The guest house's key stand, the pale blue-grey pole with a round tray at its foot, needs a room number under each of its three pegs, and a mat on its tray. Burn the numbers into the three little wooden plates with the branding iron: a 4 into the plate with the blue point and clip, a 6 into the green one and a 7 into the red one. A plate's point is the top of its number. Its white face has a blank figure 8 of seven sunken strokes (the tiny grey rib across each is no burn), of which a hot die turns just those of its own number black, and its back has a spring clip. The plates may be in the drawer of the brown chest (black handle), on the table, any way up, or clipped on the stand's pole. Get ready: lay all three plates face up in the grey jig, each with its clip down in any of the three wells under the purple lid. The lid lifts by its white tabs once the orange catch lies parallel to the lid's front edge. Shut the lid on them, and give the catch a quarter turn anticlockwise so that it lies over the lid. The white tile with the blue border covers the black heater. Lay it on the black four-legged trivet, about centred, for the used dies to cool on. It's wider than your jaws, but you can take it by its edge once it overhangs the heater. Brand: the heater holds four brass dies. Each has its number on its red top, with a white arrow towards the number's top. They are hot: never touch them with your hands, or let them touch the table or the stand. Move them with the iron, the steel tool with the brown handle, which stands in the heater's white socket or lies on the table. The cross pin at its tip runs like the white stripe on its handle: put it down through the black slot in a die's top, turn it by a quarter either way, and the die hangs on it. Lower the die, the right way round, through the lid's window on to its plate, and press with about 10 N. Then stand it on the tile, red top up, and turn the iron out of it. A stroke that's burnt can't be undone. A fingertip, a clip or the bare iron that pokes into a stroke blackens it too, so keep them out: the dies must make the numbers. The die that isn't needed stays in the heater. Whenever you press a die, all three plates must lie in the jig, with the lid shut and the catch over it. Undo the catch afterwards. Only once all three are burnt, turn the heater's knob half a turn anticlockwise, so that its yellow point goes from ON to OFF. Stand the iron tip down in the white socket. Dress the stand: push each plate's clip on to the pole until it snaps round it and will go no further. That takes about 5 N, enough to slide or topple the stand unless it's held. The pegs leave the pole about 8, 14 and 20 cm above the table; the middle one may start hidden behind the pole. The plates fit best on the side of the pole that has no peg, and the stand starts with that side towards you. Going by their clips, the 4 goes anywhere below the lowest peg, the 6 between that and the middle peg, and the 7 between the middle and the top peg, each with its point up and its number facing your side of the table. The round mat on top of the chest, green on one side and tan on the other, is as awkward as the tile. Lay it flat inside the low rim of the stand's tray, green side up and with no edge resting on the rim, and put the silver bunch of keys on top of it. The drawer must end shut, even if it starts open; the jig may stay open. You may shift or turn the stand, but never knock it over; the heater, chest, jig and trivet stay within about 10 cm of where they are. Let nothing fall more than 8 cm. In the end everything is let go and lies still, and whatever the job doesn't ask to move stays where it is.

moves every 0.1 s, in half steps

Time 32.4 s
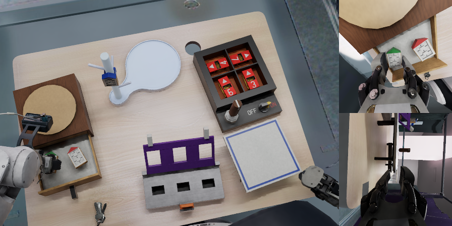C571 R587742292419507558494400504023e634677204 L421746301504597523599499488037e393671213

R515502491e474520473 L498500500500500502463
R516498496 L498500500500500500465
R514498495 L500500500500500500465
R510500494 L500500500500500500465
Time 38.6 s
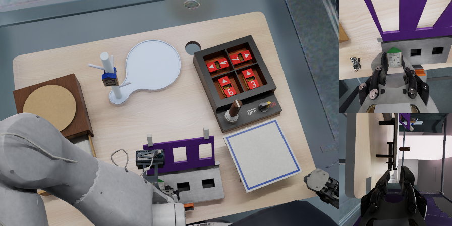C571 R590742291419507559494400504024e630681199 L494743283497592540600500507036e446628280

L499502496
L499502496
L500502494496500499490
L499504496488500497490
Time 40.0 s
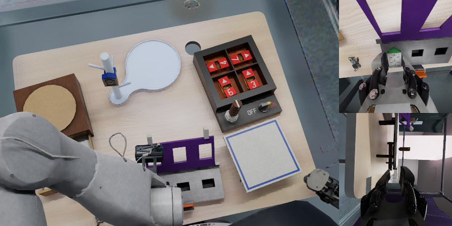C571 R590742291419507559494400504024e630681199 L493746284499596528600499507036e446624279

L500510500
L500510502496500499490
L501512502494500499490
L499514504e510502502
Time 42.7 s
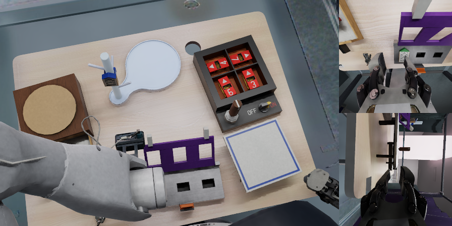C571 R590742291419507559494400504024e630681199 L483735288497597523598499517049e437612273

L459480516500488500500
L456488518500488500500
L444490519500486500500
L429488527500482502500
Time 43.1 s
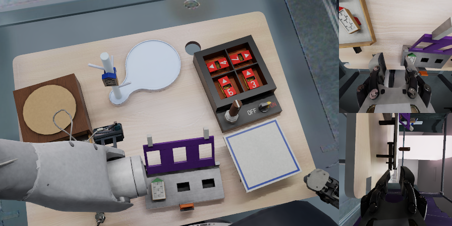C571 R590742291419507559494400504024e630681199 L472733292495597522596499526049e429608268

L454492517500488502500
L453494521502488500500
L440496524500484500500
L427494529500480500500
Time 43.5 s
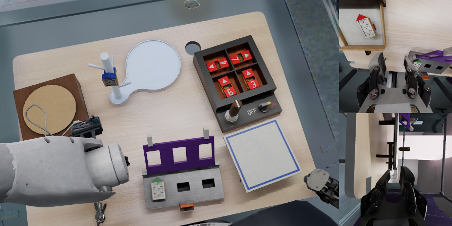C571 R590742291419507559494400504024e630681199 L461732296492598521593500536049e424607264

L451496521502488500500
L454504519501488502500
L445510521502486500500
L440512524502484500500
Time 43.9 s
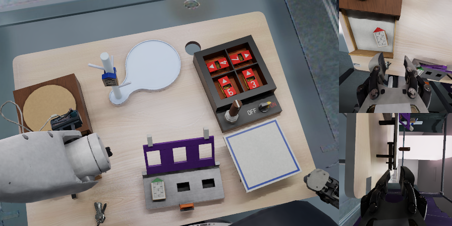C571 R590742291419507559494400504024e630681199 L451732300490597522590500544049e419607261

L453512515500486500500
L464512511500490500500
L469514509500492500500
L475514508500492500500
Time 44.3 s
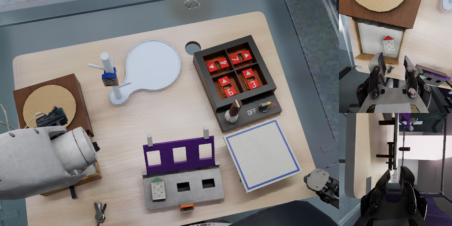C571 R590742291419507559494400504024e630681199 L444734303489597521587499549049e417608260

L480512507500494502500
L484510504498496500500
L485508502498496500500
L484508504
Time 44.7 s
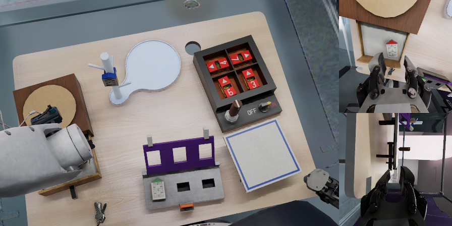C571 R590742291419507559494400504024e630681199 L441736304488597520585500552049e416609261

L486508505500496500500
L487508503
L489506501500496500500
L494504500
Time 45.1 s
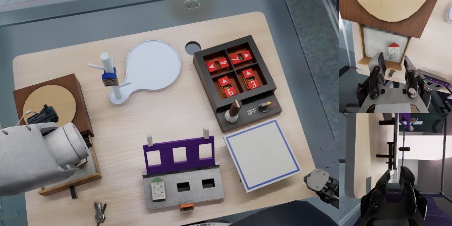C571 R590742291419507559494400504024e630681199 L439737305487597520584500554049e416610261

hold
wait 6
L500508500
L499516498
L500524498
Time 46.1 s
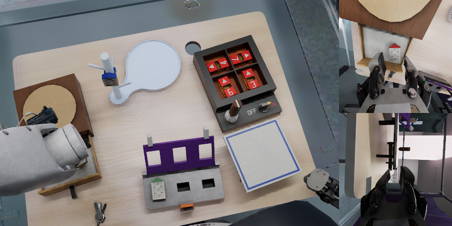C571 R590742291419507559494400504024e630681199 L438739305487597520584500555049e415612261

L500526500
L500524500
L500518502500502500500
L500514502
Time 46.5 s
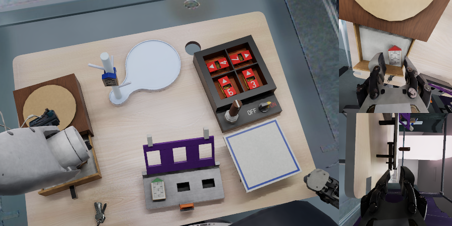C571 R590742291419507559494400504024e630681199 L438743305487597520584500554049e416615263

L500514502
L500516500
L500514500
L500510500
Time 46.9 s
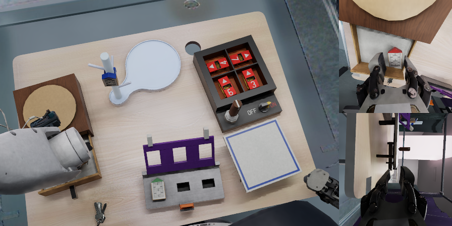C571 R590742291419507559494400504024e630681199 L438746305487597520584500554049e416617264

L500504500500502500460
L502500500500502500460
L502500500500502500464
L502500500500500500465
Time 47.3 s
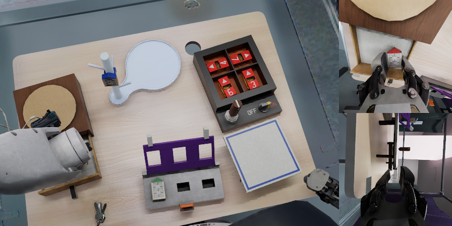C571 R590742291419507559494400504024e630681199 L438746305487597520584500554036e416617265

L502500500500500500465
L502500500500502500465
hold
Le493504496
Le493504496
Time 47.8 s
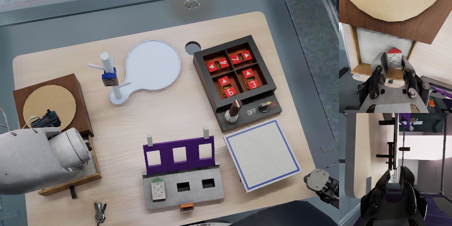C571 R590742291419507559494400504024e630681199 L437746305487597520585500553036e416617264

hold
hold
hold
L505472497
L505446497
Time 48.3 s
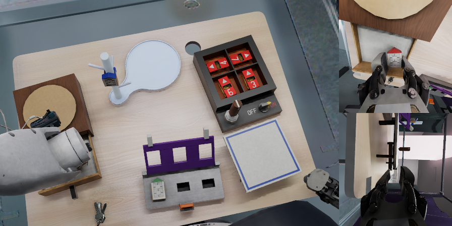C571 R590742291419507559494400504024e630681199 L438745304487597520585500553036e415617264

L531436483504506499490
L558438465506510500490
L574460461504512499490
L573476473504514501490
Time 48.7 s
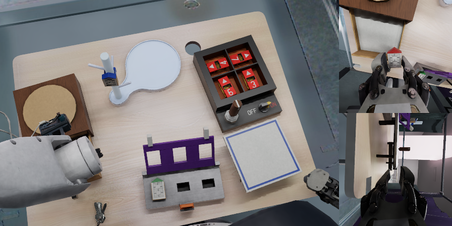C571 R590742291419507559494400504024e630681199 L447734299489597523587498549036e415609260

L566486478502512500490
L569494480504512501490e521508522
L570500483504512501490
L575504480502512500490
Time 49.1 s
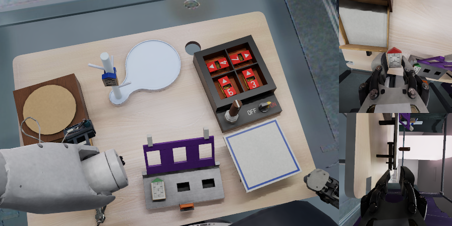C571 R590742291419507559494400504024e630681199 L460732296489596527590498543036e420610264

L572502483502510500490
L574502484502512500490
L572502485504512501490
L572504483504512501490
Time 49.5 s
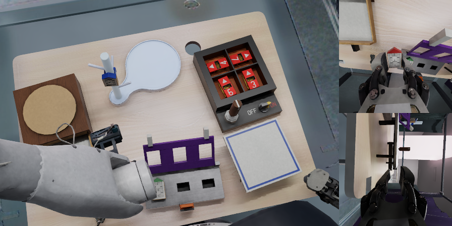C571 R590742291419507559494400504024e630681199 L476733293490595530593498536036e431613271

L574506484504512501490
L574504486504510501490
L573506490504510501490
L575508490504512501490
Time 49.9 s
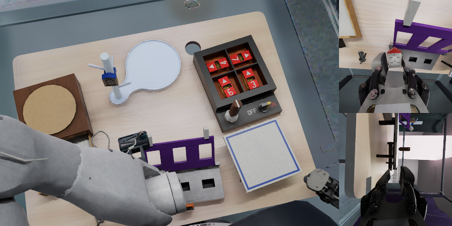C571 R590742291419507559494400504024e630681199 L489734290491594532595499530036e441616276

L572510492504510501490
L572512494504510501490
L573514496504510501490
L571514495504510501490e568520507
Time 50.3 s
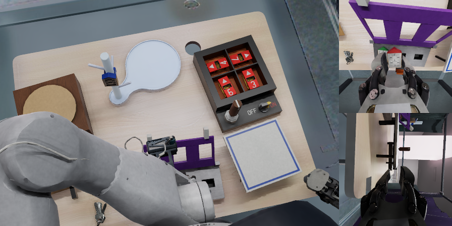C571 R590742291419507559494400504024e630681199 L505737288493593535598499522036e455622280

L571514495504510501490e565524504
L567514496504510501490
L559514496504508501490
L544510499504506501490
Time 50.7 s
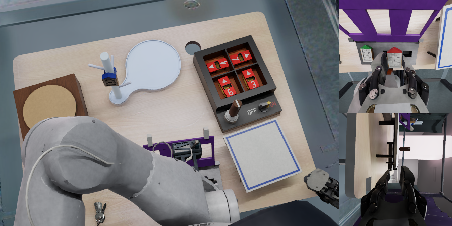C571 R590742291419507559494400504024e630681199 L517739287495592538599499516036e466626280

L535508499
L529506499502504500490e514528502
L525504500e508528502
L521506497502502500490
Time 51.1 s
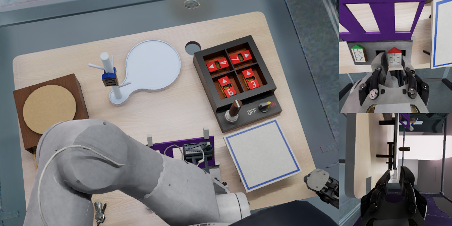C571 R590742291419507559494400504024e630681199 L523741287495592539599499514036e469630280

L518504501
L517504498
L515502500500502500490
L515502500e502516500
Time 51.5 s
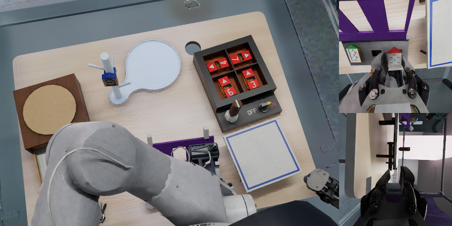C571 R590742291419507559494400504024e630681199 L526741287495592540599500513036e472632280

L515502500502502500490e502518500
L508502500
hold
hold
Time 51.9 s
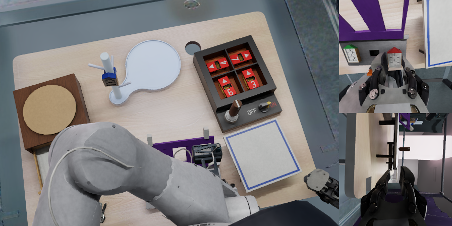C571 R590742291419507559494400504024e630681199 L527742287495591540599500512036e472634280

hold
L500504506
L499506510500502502490
L499510506
L498510501
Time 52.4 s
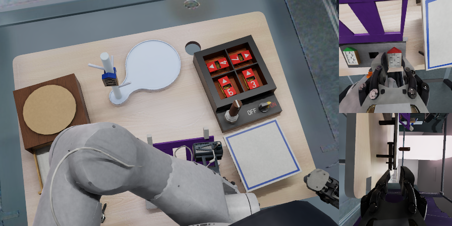C571 R590742291419507559494400504024e630681199 L527743288495591540599500511036e472635280

L499508496
L500504492
L500502494498500500490
L500504494496500499490
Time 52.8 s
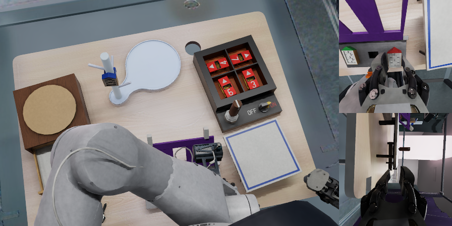C571 R590742291419507559494400504024e630681199 L527743287495592540599500511036e472635280

L499506496488500499490
L500508500482500497490
L500508502484500498490
L500508502488500499490
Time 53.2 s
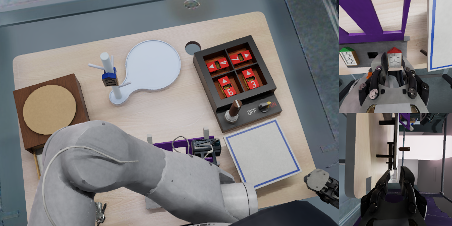C571 R590742291419507559494400504024e630681199 L527745288496595532599500511036e469636281

L500506500494498499490
Le504494499
Le506492500
hold
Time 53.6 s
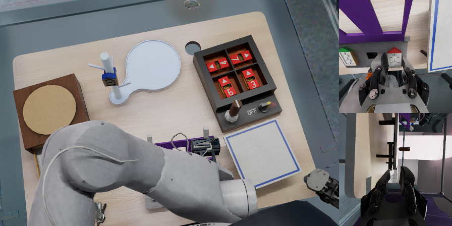C571 R590742291419507559494400504024e630681199 L527745288497596529599500511036e469636281

hold
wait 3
L500506500498500500490
L500510502494500500490
L500508502
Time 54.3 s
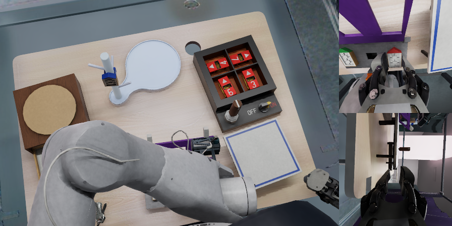C571 R590742291419507559494400504024e630681199 L527746288497596527599500511036e469636281

L500510502
L500514502496500499490e509496498
L500516502494500499490e509494498
L499510504
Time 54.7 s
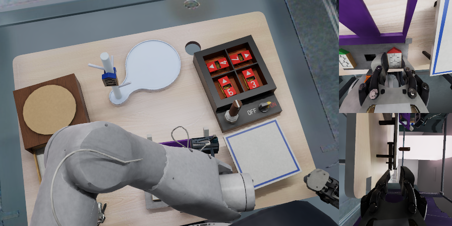C571 R590742291419507559494400504024e630681199 L527749288497597524599500511036e470635281

L499504504
hold
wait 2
L500500502500500500514
L500500502500500500514
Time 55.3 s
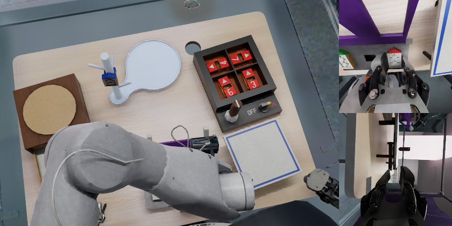C571 R590742291419507559494400504024e630681199 L527749288497597524599500511037e470635281

L500500502500500500512
hold
hold
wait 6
L500486500
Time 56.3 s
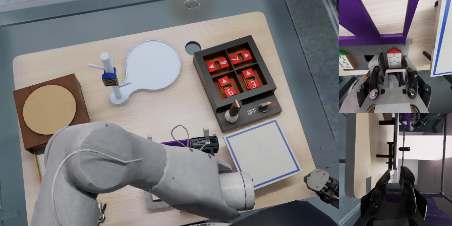C571 R590742291419507559494400504024e630681199 L527749288497597524599500511049e470635281

L500474500
L491454504495500503500
Re484516490 L480442507490500508500
Re481518487 L465442518484498514500e499434489
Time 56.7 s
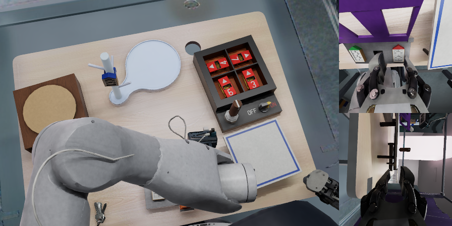C571 R590742290419508558494400505024e628682198 L524742289494598519599504511049e467630281

R503498505 L453450521476498521500e510436486
R501498502 L464468528488500515500
L464470526488498514500
L450464518479498519500e542442474
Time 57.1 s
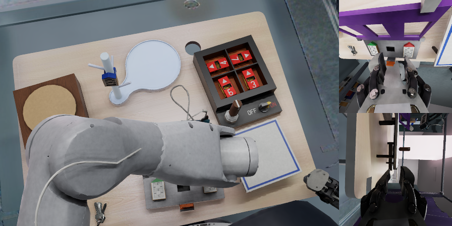C571 R590742291419507559494400504024e627683197 L517735290483599503598517510049e469620278

Re487512493 L462470527490498516500e544448474
Re485514492 L459468531490498516500
R501498504 L449462520478500521500
R501498504 L463472524486498515500e531484483
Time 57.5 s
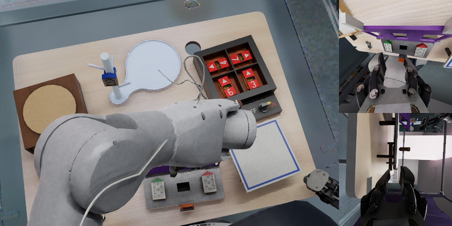C571 R590742290419507559494400504024e625684196 L507727294469594488595531507049e476613274

L465472524491498512500e531484483
L448464526489500518500
R510482509498500501500 L443462539500500515500
R520468518496500501500e512486501 L446468540510502511500
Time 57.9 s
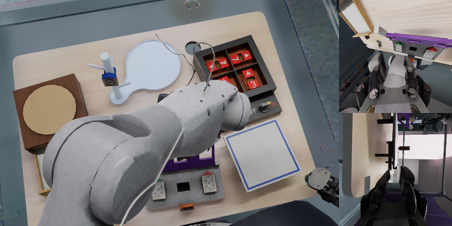C571 R591740292420507559495400506024e626683197 L498721300461591484591541505049e479609272

R515452529489498501500 L451474537519506505500
R507442537484500504500 L456478536527508501500
R501454529491498502500 L470484519519504499500
R474470522489498501500 L476488513515504500500
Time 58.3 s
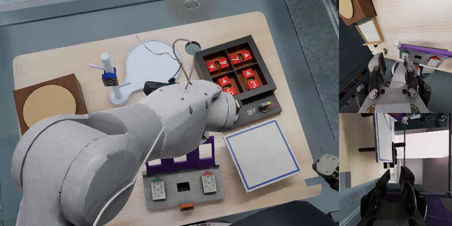C571 R592731298419511558497401515024e630679198 L490717307459591500591540508049e473603270

R450476526481500503500 L474488520521506499500
R437470527482498506500 L471486524523506498500e487466480
R437470527482498506506 L470486519523506498500e496464476
R435472527480500505506e525478523 L463482526524506502500
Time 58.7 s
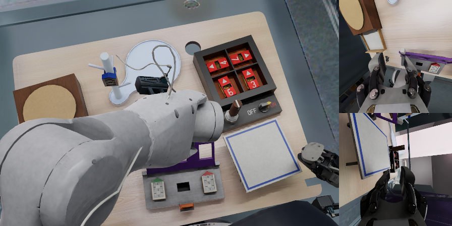C571 R581726304419517557501404529027e632676200 L484715312461591517592537511049e470598267

R435472527482498506500e528478530 L465484524523506500500
R432474522480498505500 L467486525523506498500
R434476524480500505500 L466486520523506500500e501474480
R431472526482498506500 L466486520523506500500e510476478
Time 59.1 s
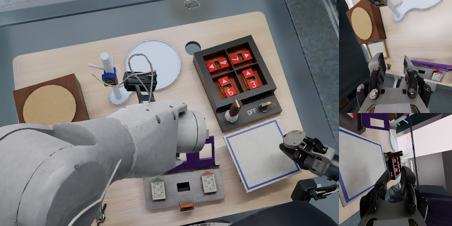C571 R569721310419522555504410543029e637674206 L478712317464587535593533513049e467593264

R433472528481498503505 L463484526524506502500
R433472528481500503505e522496551 L463486524524504502500
R431470526482500506500e523494557 L465488522525504500500
R432474524480498505500 L470490519523506500500
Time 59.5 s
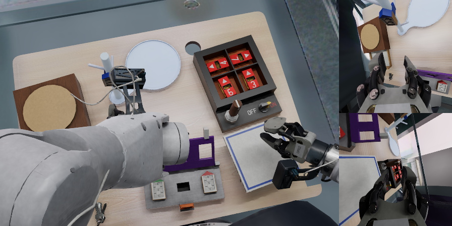C571 R556716317419528552508418556033e640674216 L472709323466579552594531515049e465591263

R433474526481500503500 L473492518523506500500
R433472526483500504500 L475494516523504498500
R432472524483500504505 L480500513521504497500
R433474526483500504505 L482504512521506497500
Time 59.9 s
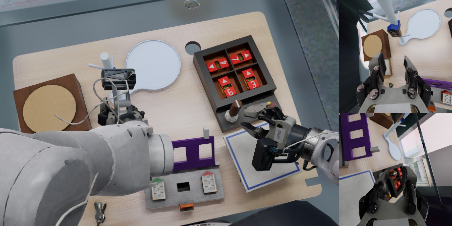C571 R543711323419532549512427568036e643673231 L468707328470568567595526516049e463592264

R433474526481500503500e515440617 L485506511521506497500
R435474527481502501500e508440615 L488508507521504497500e473528524
R438480523482500499500 L492510508521504497500e470534529
R435476527481502501500 L495514505520506495500
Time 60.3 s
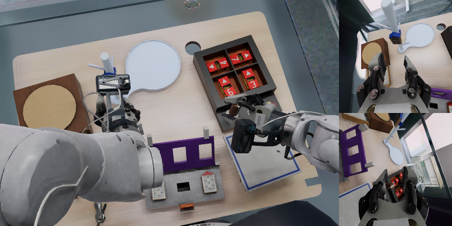C571 R532707328420539545514438578037e642671249 L467707331474556579596521516049e459598269

R427466535480504505500e436628539 L496514507520506495500
R425456535483504508500 L492514506521506497500
R433462535484504506500 L494512507521506497500
R432470530482504506500 L494512509521506497500e483550527
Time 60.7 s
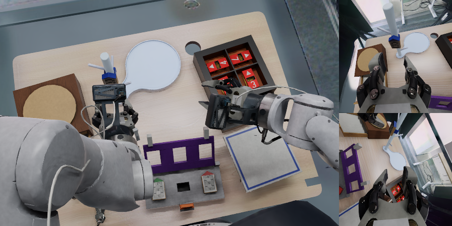C571 R518701334420543542519451585037e628691259 L466708333480543588598515515049e458606273

R431474528483504504500 L495510511523506498500e481554526
R431476526483504504500 L494514509522504495500
R430480525481504503500e413536556 L496514509521504497500
R428484523481504503500e410530553 L495512511523504498500
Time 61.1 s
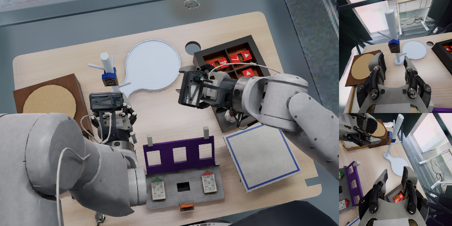C571 R505698340421547539523464590037e612698271 L466710336485527595599510513049e458616278

R427484521481504503500 L495512511523506498500
R429488521481506503505 L493512511521506497500
R429490521481506503505 L495510511521504497500
R429494519479506501500 L499506512525506500500e657540484
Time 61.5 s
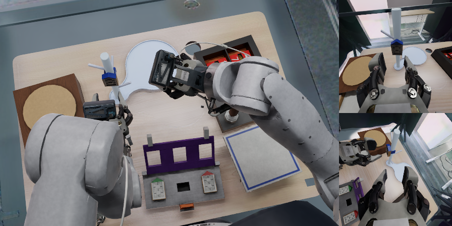C571 R492695344421550536527476593041e598700279 L463712337485514598599503514049e468625279

R429494519479506501500 L510496519514510503500
R454494509487502501500e444500519 L495498511506502501500
R485498502e475504502
hold
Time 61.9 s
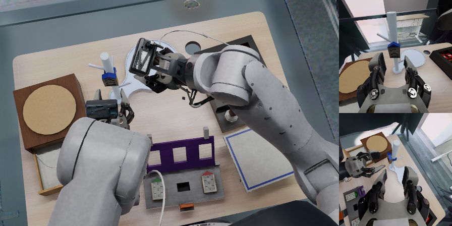C571 R483694346422553533529484594042e586700284 L465712340490508599599504510049e478628278

R502504500
R500504500
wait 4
L499506498498500500500e493500502
L500520492492500500500e471500509
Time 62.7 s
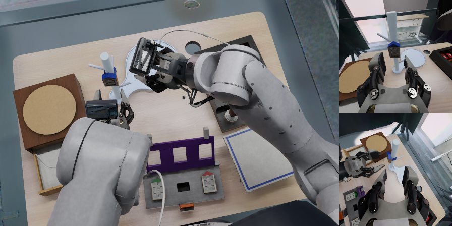C571 R483694346422553533529485594042e586700284 L465713340490509599599505509049e476628278

L503536486484502498500e441498514
L507544481479502495500e414498515
L509540482479502493500e394502512
L512526486484502490500e379506504
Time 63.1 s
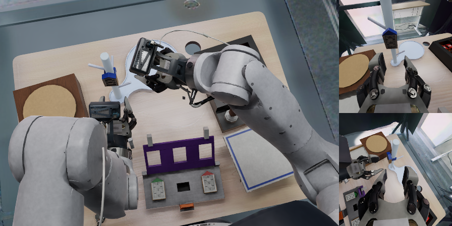C571 R483694346422553533529485594042e586700284 L467720337494521597600504505049e459629281

L508506494490502491500e373508495
L501486502496500493500e376510485
L493470511500498494500e389510476
L486464515503496495500e404510471
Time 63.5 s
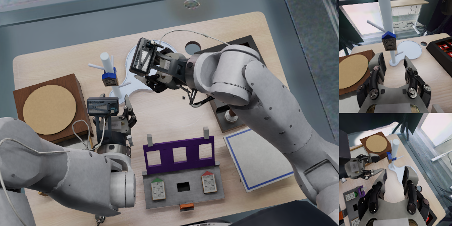C571 R483694346422553533529485594042e586700284 L467717338496524597600501504049e437630278

L484464514507496498500e428510475
L488476507e457506483
L496490501e482502491
hold
